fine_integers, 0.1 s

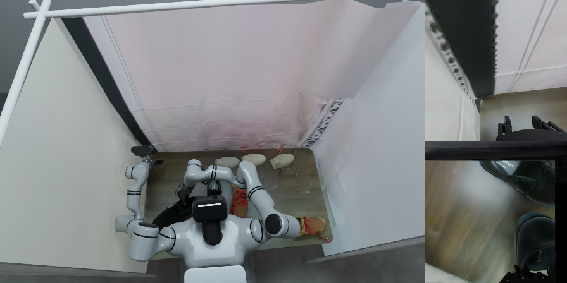R 218 146 166, -13 27 -95, -90 -44 0, 8. L 470 280 152, 55 -9 -83, -15 -99 1, 42. Camera -141 -5 1459, 47 -2 -88, -8 -100 -2
21768,14596,16609,-25109,15575,3894,768,47022,28020,15159,29528,-2177,8893,4157

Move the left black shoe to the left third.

21109,15643,13164,-24430,16343,3836,0,47022,28019,15159,29537,-2175,8887,4086
